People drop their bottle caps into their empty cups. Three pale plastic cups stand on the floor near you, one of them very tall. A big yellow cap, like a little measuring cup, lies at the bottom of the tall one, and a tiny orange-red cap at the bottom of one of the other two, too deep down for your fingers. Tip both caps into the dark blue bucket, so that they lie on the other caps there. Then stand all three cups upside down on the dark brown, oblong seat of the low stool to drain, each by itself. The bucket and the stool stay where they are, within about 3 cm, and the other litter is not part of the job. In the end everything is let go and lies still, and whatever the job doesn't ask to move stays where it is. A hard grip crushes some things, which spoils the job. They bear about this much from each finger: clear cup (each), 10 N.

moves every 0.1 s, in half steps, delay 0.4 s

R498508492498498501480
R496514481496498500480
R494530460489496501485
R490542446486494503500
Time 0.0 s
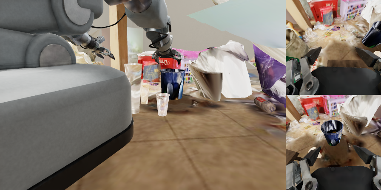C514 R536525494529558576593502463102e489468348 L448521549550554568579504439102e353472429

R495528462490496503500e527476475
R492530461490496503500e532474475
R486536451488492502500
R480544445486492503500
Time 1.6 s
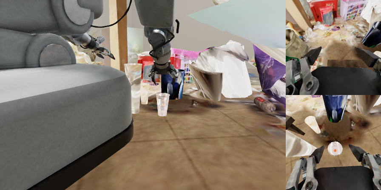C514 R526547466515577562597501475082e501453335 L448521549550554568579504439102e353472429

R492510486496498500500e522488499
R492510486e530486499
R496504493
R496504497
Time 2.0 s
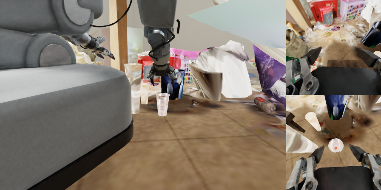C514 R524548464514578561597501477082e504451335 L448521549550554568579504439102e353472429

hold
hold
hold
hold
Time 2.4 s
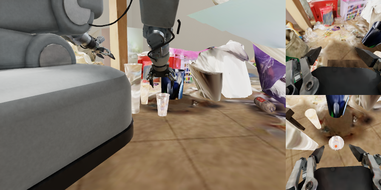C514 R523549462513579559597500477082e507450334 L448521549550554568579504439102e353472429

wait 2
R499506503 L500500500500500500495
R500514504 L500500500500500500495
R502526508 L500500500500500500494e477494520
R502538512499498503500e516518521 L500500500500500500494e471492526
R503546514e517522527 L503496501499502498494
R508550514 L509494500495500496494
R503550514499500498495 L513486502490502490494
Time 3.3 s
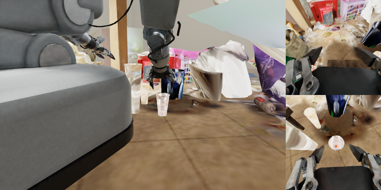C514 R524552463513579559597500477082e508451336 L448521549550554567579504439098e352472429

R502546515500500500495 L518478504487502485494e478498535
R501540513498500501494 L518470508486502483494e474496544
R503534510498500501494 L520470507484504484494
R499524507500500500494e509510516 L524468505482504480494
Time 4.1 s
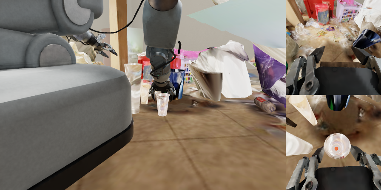C514 R525567468512580559598501478074e509459344 L454516548560556557576483437084e348472438

R497500502500500500494 L520476507481504483500
R497500502500500500495 L523472508480504481500e485494547
L524474505480504481500e478490554
Re510496501 L518480508482504485500
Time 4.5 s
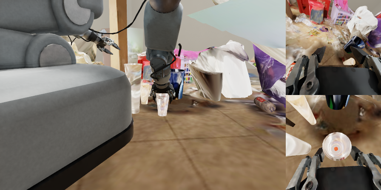C514 R526569469513580559598501478066e510460345 L459509549571553547569463438077e347472445

Re513496502 L523480503479504482500
L522474506479504480500e486490545
L520474507480504481500e477484552
R500490500 L518484504480504486500
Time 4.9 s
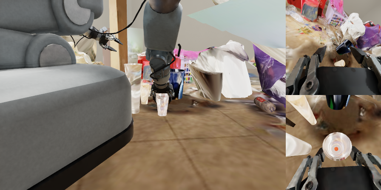C514 R525569469513580559598501478063e510460346 L464503549579548538561445443075e346472452

R500478500 L521484500480504484500
R498452505504500503500 L519482494479504482500e481486536
R498434513508502507500 L516482488479504482500e472478536
R494426522512502509500 L510492481483504487500
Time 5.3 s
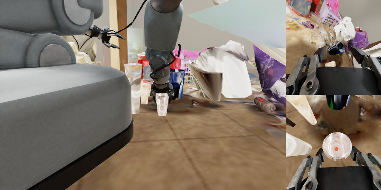C514 R525569469512580559598501478063e511459346 L470497550587540529549429450075e346472459

R491426526513504511500 L509496474483504487500
R491428526514504513500 L506498474484504488500e468476520
R489430529517504513500e515476487 L504500475485504490500e458468528
R488430532519504513500e514478488 L500504472486504492500
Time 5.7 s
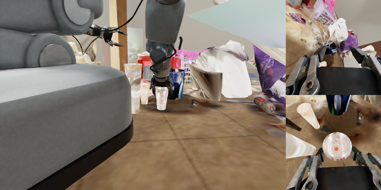C514 R524560470510578562597505477063e512456343 L474492548593531522537417459075e344471464

R488430532517504513500 L504502470482504489500
R492454518510502510500 L501506481488502495500e471472526
R494452522512502509500 L502504483490502494500e463464537
R489442525517504513500 L502502476487504493500
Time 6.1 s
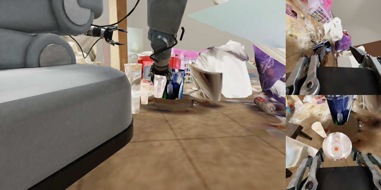C514 R522546476505572569596517476063e514452340 L476489544596523517527410466075e341468466

R486428533520504514500 L505500472483504491500
R493456520512502509500 L502504483490502494500e476474527
R492456523512504509500 L501506481490502494500e472466536
R490444526515506514500 L502504476487504493500
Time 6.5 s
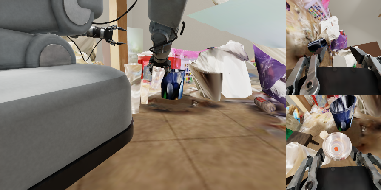C514 R519535480501565576593527476063e514450338 L477487540598517514520406473075e337464469

R485428534519504517500 L505500472482504489500
R487430535520504516500 L504500475482504489500e489484518
R486430536520506516500 L501504474482504489500e484478525
R486434533519506517500 L502504476486504492500
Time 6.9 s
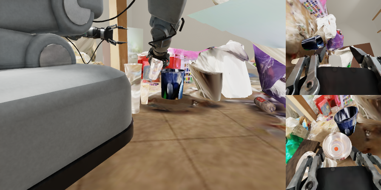C514 R517525485497558582590537477063e512450337 L478486536599510512512403479075e334461472

R485432534519504517500 L504502475483504491500
R487432535521506518500 L504498475482504489500
R487432535520506516500e470522508 L502502476483502491500e492488518
R487434535519506517500 L502504476483502491500e490484524
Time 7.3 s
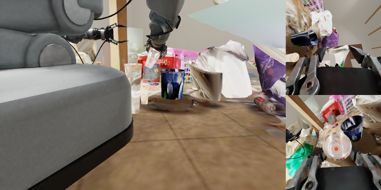C514 R514512492494546589584551480063e509451336 L480483531600501508502401488075e334460474

R486430536521504518500 L503504473483504491500
R486434536520504516500 L505502476483504491500
R487436535519506517500 L505502476485504490500
R483432535520506519500 L503502477485504490500e500494516
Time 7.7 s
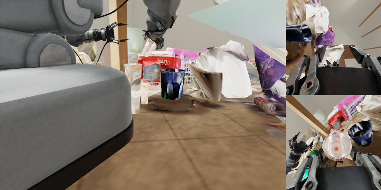C514 R511499498493532594576563484063e504454337 L481480526599492507492400498075e334461473

R484436532519504517500 L502504478483502491500e497490523
R488460520512502509500 L499508487489502497500
R491468517511502508500 L500510488490502499500
R491468517509502508500 L501506493492502498500
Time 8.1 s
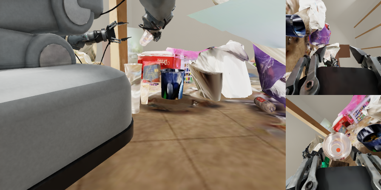C514 R508486505493518598568573491063e499459340 L483478521598482505482402508075e336462474

R491468517509502508500 L501506490492502498500e498490522
R493472513508502507500 L499508494493502499500e495486528
R494478510506502506500 L499510494494502501500
R496482509505500504500 L498512497
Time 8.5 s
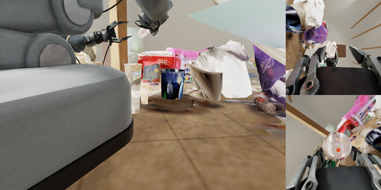C514 R506478509494509599562578497063e496462342 L483477517597477505477404514075e336462476

R496484509505500504500 L497510499494500501500
R496484509505500504500 L496510497493500499500e496488521
R495486507503502505500 L498512497493500499500e496486525
R495484507505502504500 L498514497
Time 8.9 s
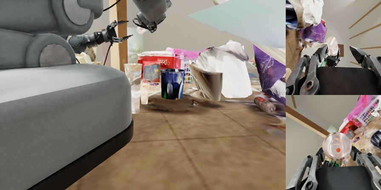C514 R505473511495504600559581499063e494464344 L484476515597474505474405517075e336461478

R497488506 L497512499
R497494504 L495512503
L495512503
L495512503
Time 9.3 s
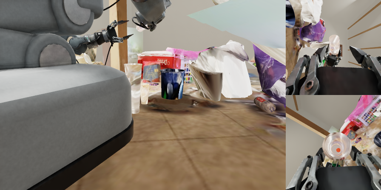C514 R505471513496502600557582501063e493465345 L484476514596472505471406520075e337461480

L495512503
L498510501
L500508500
L500504500
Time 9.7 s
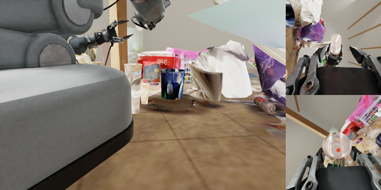C514 R505469513496501600557582502063e492466346 L484476514596472505471406520075e337460480

hold
hold
hold
hold
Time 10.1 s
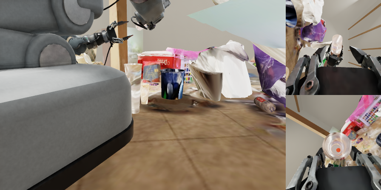C514 R504469513496500600556583502063e492466346 L484477515596473506472406521075e336460480

L507498501500502500495
L514496501500502500495
L529488502499500498494
L539486503499500498494
L542482501502500499494e526514518
L539482503502500499494e522510519
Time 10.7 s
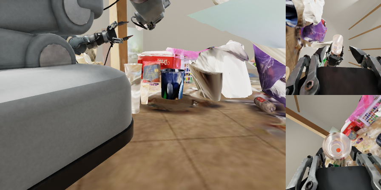C514 R504469513496500600556583502063e492466346 L485477514596474505473406521072e337460481

L534484499502502499495
L523490501
L517494502
L515496503
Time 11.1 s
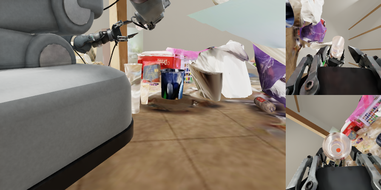C514 R504469513496500600556583502063e492466346 L492475515596473505473406521065e340463482

L517494502
L515494503
L513496502
L513496502500498500495
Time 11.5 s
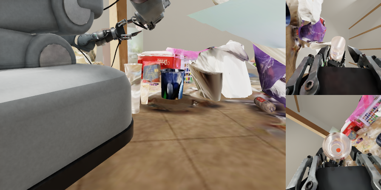C514 R504469513496500600556583502063e492466346 L496473515596473504473406521062e343464484

L514496501500498500495
L509494500499500498494e507498512
L503496501499500498494e502496512
L499498503500500500494
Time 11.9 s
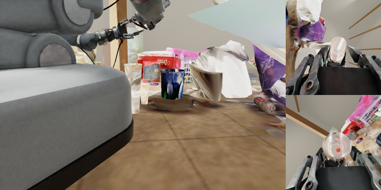C514 R504469513496500600556583502063e492466346 L499472515596473505473406520061e345465484

L499498503500500500494
L501496502502500499494
L500496500501500497494
hold
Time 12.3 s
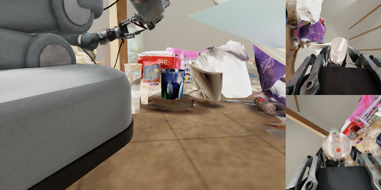C514 R504469513496500600556583502063e492466346 L500472515596473505473406521054e346465485

hold
hold
hold
R500500500500500500526
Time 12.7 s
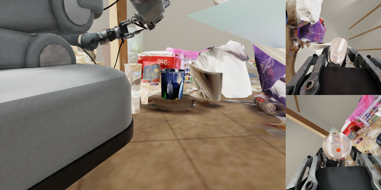C514 R504469513496500600556583502063e492466346 L500472515596473505473406521048e346465486

R500500500500500500526
R500500500500500500520
R500500500500500500505
hold
hold
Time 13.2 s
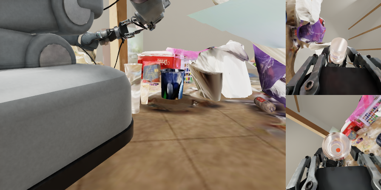C514 R504469513496500600556583502076e492466346 L500471515596473505472406521048e346465486

hold
R501500493
R501500486
R502498471 L497504506
R503496461 L492506514
R503498448 L494516531500498504500
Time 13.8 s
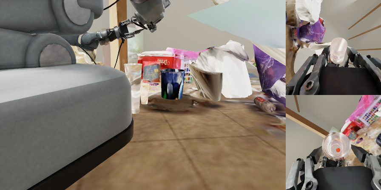C514 R504469513496500600556583502089e492465345 L500471515596472505472406521048e346465486

R503498441 L497522548501494506500
R501502444 L513532559504492511500
R500504454498498497500 L525538561503490514500
R497504467 L525528552502490512500
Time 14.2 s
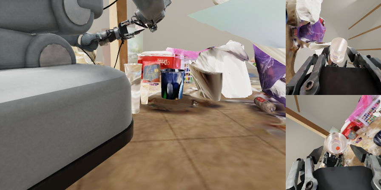C514 R505470508496500600556583502089e492462341 L500472516596472505472406521048e346465486

R496508472496498493500 L529532548502490512500
R491512475495498491500 L536536551503488514500
R489514476495496491500 L542538554503486514500
R494508485497498495500 L527526535501492511500
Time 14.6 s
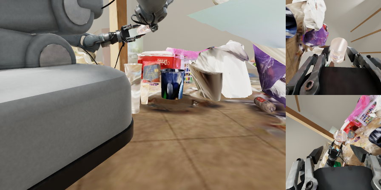C514 R505470497495501600557582502089e491452332 L502478527597479510478404518048e350466488

R492512486495498491513 L526530534501492511500
R487518485493496488512 L533542541502490512500
R486522483490494487509 L539548545502488515500
R491514489493496492500 L525534532501492511500
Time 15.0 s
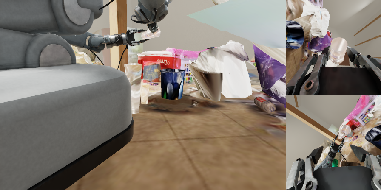C514 R503473493494504600561579500089e492447328 L509485536598487518484402515048e356469489

R491514489495496491500 L524534530503494510500
R487522485493496488500 L531548538503492514500
R486526483492496486500 L534552540504490516500e549518498
R479530480489494485500 L533554534511492519500e545514498
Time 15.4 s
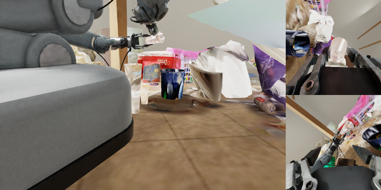C514 R501476490491510599566575498100e493444326 L515492544597494524491401513048e363472491

R475534475487494482500 L530558533515492522500
R474536474486492480500 L526550522523496524500
R474534474487492482500 L523544503526500526500
R476534474487492482500e499480489 L519532494528504525500
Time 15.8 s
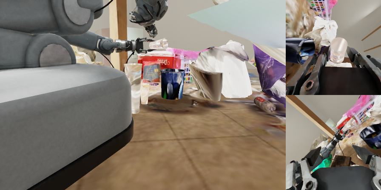C514 R499481487490516598573568497100e494441325 L521500550596502529499400509048e370474491

R475536475487492482500 L519522489528504525500
R480536477486494480500 L519514489531506526500
R482534480486492480500 L522506485530506524500
R485532486487492482500 L521502488530506524500e512492516
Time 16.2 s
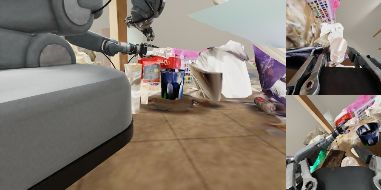C514 R494489482488527596582557495100e496436323 L526510553594513532516402492048e376474494

R490532487487492482500 L522500485530508524500
R492530491487492482500 L523496487530508524500
R495530491488492479500 L524496486530506524500
R495528491488492479500 L523494485530508524500
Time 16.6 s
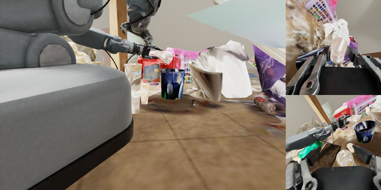C514 R491496477488537592590543494100e496434322 L530513550592523533533410470048e377472498

R495530491487492482500 L524492482528510525500
R493528492487492482500 L524488482528510525500
R495530491489492481500 L524486482530510524500e528492517
R493530492489492481500 L519488480527508524500e524492514
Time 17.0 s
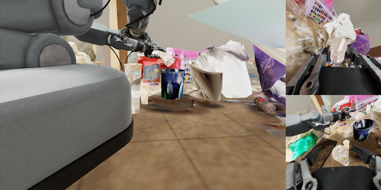C514 R490503475490547588596529496100e499434322 L534514548588532534546426450048e380470502

R495532491486494480500 L512490484524506523500
R496528493488494484500 L487488485523506521500
R495520496492494486500 L462486485520502519500
R496514497494496490500 L439492489513498515500
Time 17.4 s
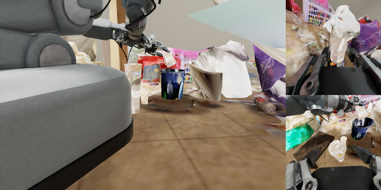C514 R490510473492556583599515499100e502436324 L538513544584541535554448434048e384467507

R495510496494498494500 L431490488510496510500
R499506498 L427496488508496509500
L428496486505496509500e441498485
L427494488504496507500e441498481
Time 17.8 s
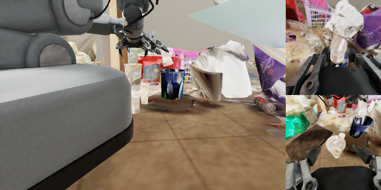C514 R489515472496562578600504502100e503438325 L534511542578547540558466426048e383465509

L424492492504494507500
L448494497505494504500
L450492494505496504500
Re511498503 L437494494504494507500
